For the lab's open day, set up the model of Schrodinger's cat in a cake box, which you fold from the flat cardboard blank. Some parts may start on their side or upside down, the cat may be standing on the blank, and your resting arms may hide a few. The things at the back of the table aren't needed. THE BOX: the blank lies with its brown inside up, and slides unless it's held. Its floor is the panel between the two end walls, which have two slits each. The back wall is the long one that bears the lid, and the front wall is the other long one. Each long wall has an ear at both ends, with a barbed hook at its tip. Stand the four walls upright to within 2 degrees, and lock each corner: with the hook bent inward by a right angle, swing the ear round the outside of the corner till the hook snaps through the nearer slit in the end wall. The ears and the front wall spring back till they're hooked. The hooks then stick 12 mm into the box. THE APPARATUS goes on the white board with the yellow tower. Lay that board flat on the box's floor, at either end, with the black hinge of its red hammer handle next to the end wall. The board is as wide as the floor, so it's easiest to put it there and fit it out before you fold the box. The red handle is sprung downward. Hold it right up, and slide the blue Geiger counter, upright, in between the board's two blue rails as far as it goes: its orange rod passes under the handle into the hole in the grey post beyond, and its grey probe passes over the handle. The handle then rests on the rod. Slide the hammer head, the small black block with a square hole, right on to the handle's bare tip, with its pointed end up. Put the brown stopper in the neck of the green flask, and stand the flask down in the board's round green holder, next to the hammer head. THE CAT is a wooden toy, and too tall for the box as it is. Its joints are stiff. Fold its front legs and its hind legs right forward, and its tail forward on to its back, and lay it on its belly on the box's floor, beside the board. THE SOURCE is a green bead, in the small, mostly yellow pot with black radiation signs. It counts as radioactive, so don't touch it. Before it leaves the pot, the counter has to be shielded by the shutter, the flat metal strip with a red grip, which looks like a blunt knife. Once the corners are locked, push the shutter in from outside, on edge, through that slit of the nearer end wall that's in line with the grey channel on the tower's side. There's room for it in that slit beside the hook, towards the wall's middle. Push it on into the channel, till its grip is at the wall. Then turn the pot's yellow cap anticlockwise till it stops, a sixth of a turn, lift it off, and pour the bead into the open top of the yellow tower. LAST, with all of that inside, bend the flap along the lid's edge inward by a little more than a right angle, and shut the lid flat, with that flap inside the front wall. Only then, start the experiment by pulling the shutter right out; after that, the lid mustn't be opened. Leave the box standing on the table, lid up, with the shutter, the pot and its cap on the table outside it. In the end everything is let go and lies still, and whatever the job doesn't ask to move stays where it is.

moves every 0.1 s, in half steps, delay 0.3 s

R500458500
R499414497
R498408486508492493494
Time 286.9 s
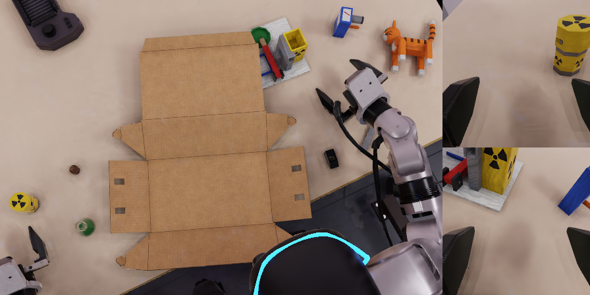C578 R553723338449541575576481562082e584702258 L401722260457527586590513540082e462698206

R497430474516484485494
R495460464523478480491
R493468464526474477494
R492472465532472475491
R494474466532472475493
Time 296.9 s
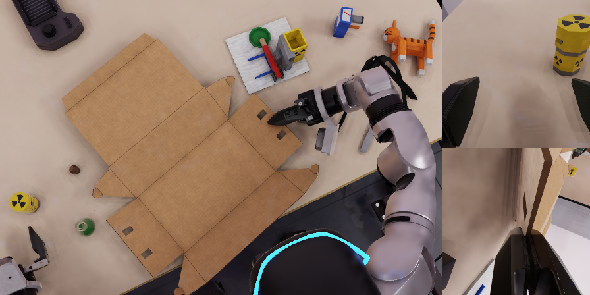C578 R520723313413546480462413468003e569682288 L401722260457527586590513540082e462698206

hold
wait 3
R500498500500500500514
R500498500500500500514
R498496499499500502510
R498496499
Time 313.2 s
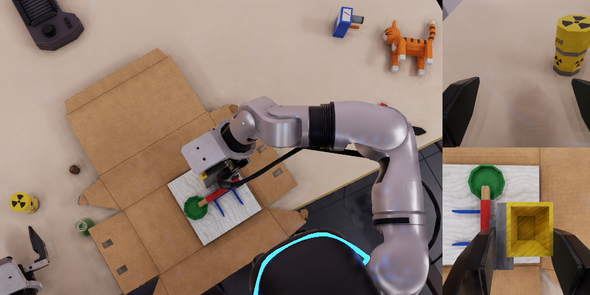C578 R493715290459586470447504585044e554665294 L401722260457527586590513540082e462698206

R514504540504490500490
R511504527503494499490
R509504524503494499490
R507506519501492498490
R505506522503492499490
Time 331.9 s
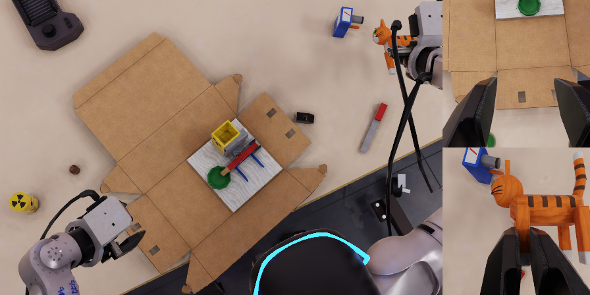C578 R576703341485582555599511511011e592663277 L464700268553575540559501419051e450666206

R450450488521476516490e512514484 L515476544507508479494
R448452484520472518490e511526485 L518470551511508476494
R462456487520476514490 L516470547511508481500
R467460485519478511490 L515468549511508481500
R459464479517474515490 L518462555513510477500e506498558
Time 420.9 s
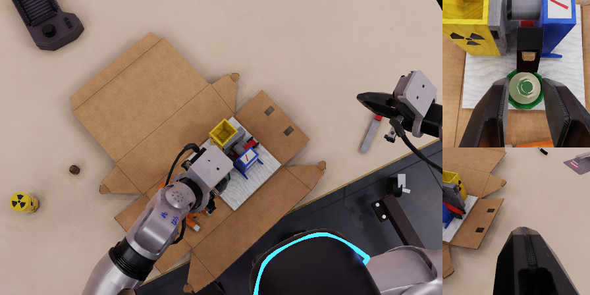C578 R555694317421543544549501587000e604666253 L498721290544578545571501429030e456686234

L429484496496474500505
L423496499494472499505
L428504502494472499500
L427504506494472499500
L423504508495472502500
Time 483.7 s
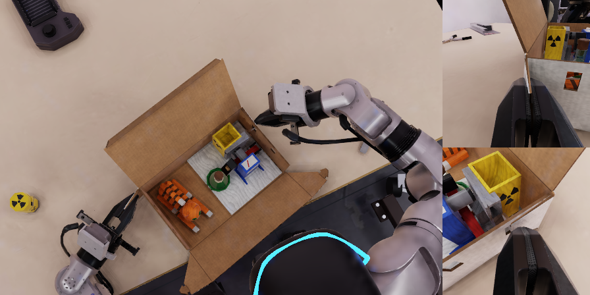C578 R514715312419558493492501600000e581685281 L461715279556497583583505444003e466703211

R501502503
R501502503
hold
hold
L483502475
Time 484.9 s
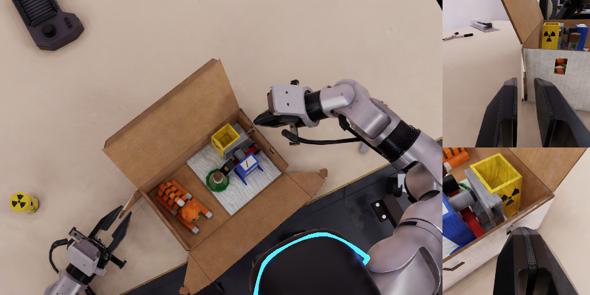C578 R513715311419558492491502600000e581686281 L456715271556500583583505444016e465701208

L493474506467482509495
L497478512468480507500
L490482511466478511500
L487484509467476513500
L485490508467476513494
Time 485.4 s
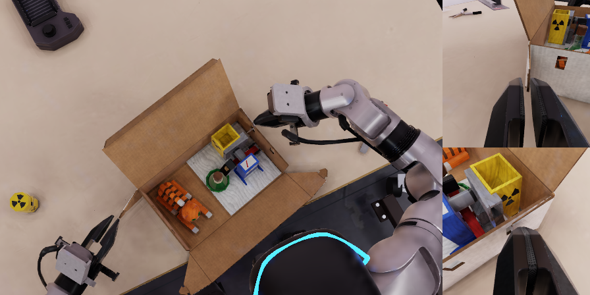C578 R513715311419558492491502600000e581686281 L453712268548519586587501451008e461692197

L485494508468476512494
L483502508468476512500
L483508503466476511500
L485508500476482509500
L487504499489488504500
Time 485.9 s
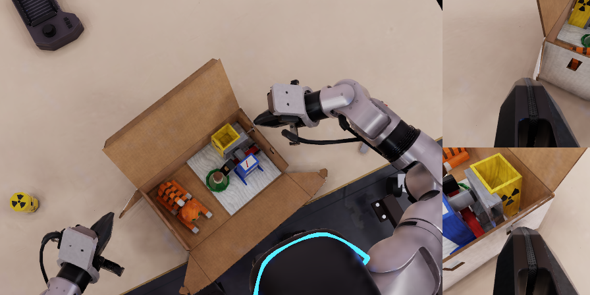C578 R513715311419558492491502600000e581686281 L451711270532546583594499465000e457680192

L489498499499494502500
L488496501
L488496501
L489496499
L489496499
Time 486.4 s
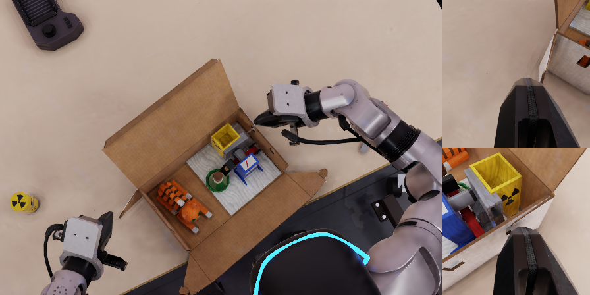C578 R513715311419558492491502600000e581686281 L450712270524558578596498472000e455676193

L493496501
L496498500
hold
hold
hold
hold
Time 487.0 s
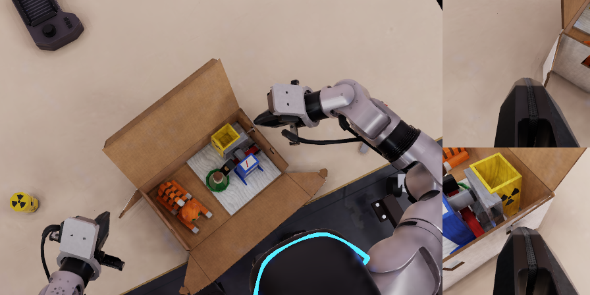C578 R513715311419558492491502600000e581686281 L449712270522558579596499474000e455676193

L509514504
L516528508
L524524500
L527516490
L527504489
L526498492
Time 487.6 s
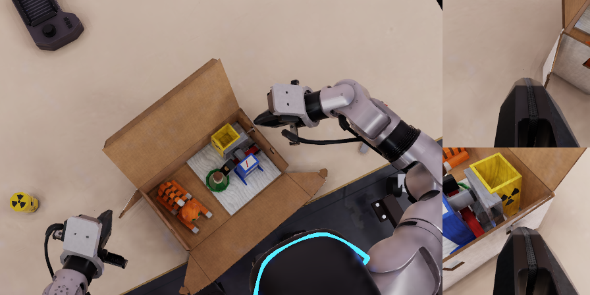C578 R513715311419558492491502600000e581686281 L450714271522557579597499474000e456677193

L528496497
L528498502
L524498509
L521500512
L516504512
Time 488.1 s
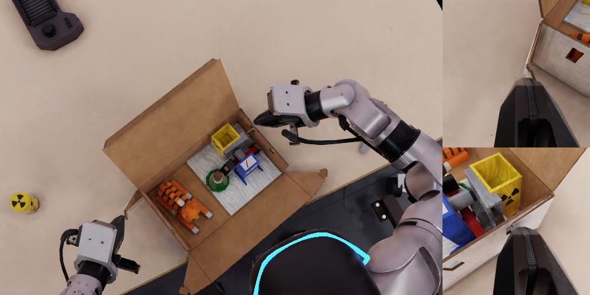C578 R513715311419558492491502600000e581686281 L455715269522558579596500474000e457677191

L511504501
L504504491
L497502488
L495498491
L496498494
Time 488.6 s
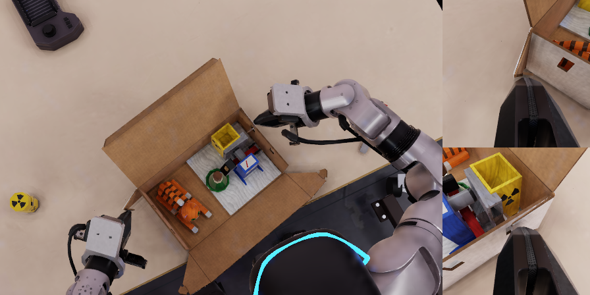C578 R513715311419558492492502600000e581686281 L458715270521558579597500474000e457678192

hold
hold
hold
hold
hold
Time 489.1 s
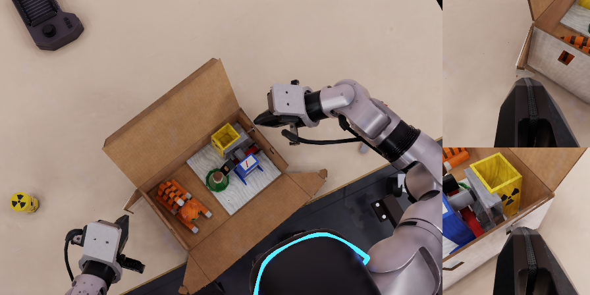C578 R513715311419558492492502600000e581686281 L457715269521558579597499474000e457677191

L488502507
L472502518
L461504522
L460508519
L483508523
L505508527
L526508506
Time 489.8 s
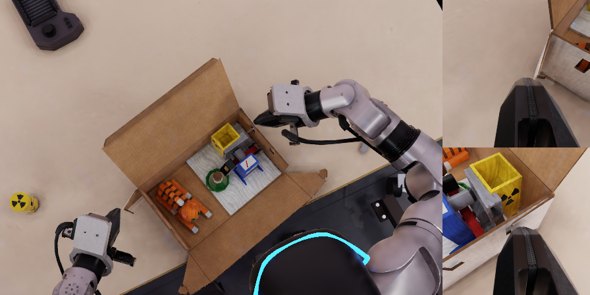C578 R513715311419558492492502600000e581686281 L452714272522556580597499474000e456678194

L535506486
L543500478
L543490487
L531490495
L529490500
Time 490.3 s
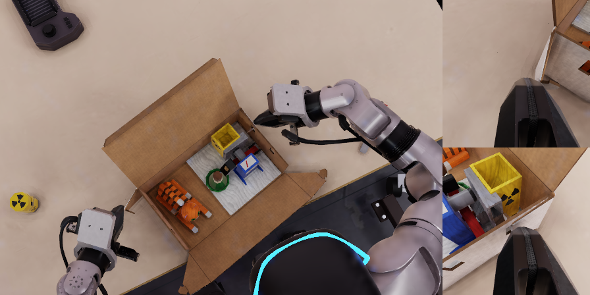C578 R513715311419558492492502600000e581686281 L455717273521559578597499474000e455679195

L530494503
L532496502
L523498502
L519500502
L521500503
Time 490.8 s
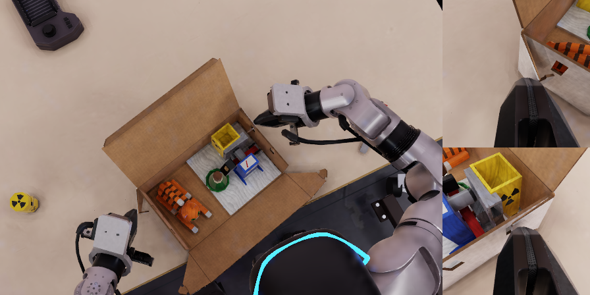C578 R513715311419558492492502600000e581686281 L461716272520558579597501475000e457679192

L521500503
L522500506
L523500508
L521500507
L518500504
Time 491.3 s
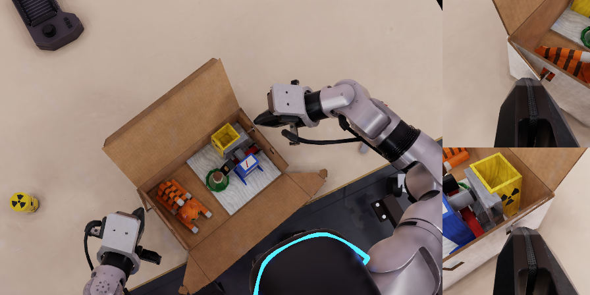C578 R513715311419558492492502600000e581686281 L463715273520558579597501475000e457679193

L517498501
L515498500500504496500
L515498500500504496500
L515498500500504496500
L515498500500504496500
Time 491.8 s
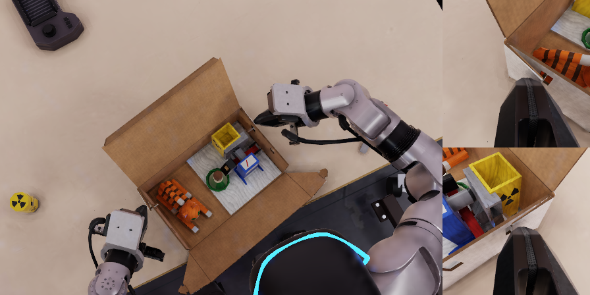C578 R513716312419558493492501600000e581686281 L464716273518559579597502476000e456680194

L515498500500504496500
L515498500500504496500
L513498500500504496500
L508498502
L504498502
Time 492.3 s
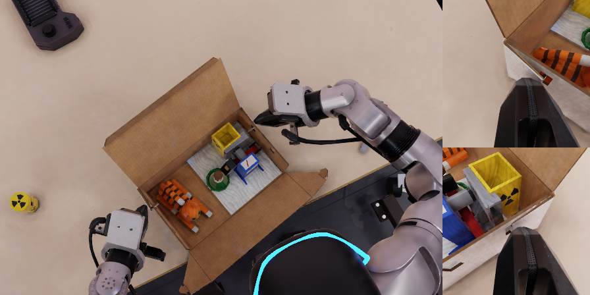C578 R513716312419558493492501600000e581686281 L465716273519559579597501476000e456680194

L504498502
hold
hold
R516488512 L491492491
R532476522502500501500 L478486481
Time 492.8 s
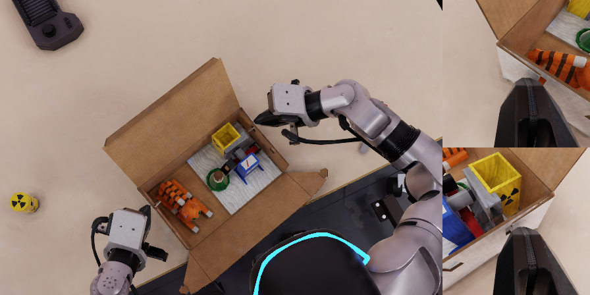C578 R513716312419558493492501600000e581685281 L466716273520559578597500475000e456680194

R536456504516496503514 L471470482
R533440482533494504507 L467456489
R522440457541490506505 L479464497
R514442451545488508500 L487482500
R512452450545488508507 L490496502
R511458452547488509506 L491500500
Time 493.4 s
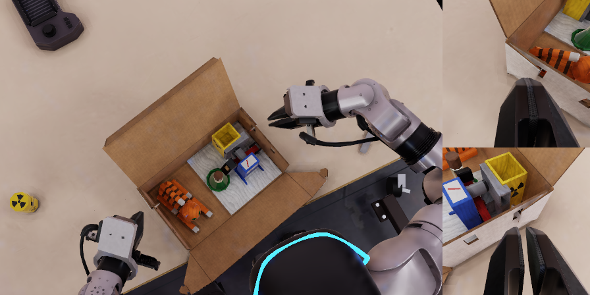C578 R520710309419559494487493599007e587681277 L463711270523558578596498473000e457676191

R511466452547488509507 L489502499
R512470455549488508505 L490502498
R512480455550488506507e529498438 L492502498
R514486456552486507505e524508434 L494502499
R516496457552488507506 L496502500
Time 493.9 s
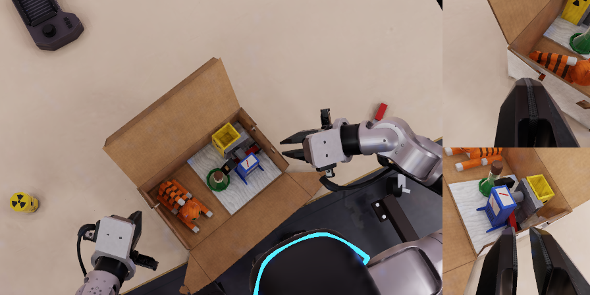C578 R524704296417556502479466592015e598675265 L463710270523558578596498473000e457675191

R518506453551488504500
R517516450549486503500
R516526446547486502500
R516538446543486502500
R515544445537486502500
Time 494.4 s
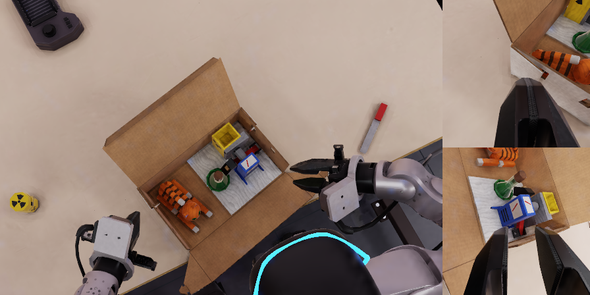C578 R528704284414549512474437573024e603676249 L462710270522558578597498474000e457675191

R512540455526488501500
R510538460518490500500
R508536468513494501500
R508534473508496502500
R507530475504496500500
